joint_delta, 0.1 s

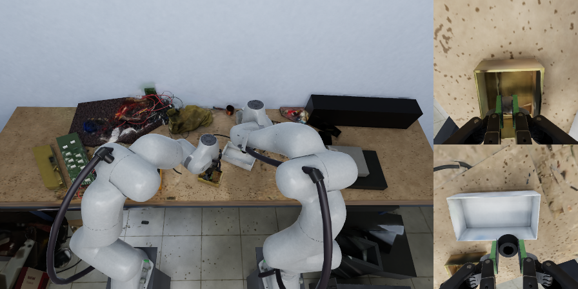R joints -1 14 15 -125 -3 137 41, 540 -195 139, -1 2 -100, -41 -91 -1, 30. L joints -27 25 -11 -126 8 151 -112, 436 -11 37, 0 0 -100, 94 -35 0, 15. Camera -153 -31 1262, 54 -1 -84, 0 -100 1

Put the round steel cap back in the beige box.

R525583490543455539548470 L494518505510506508493485
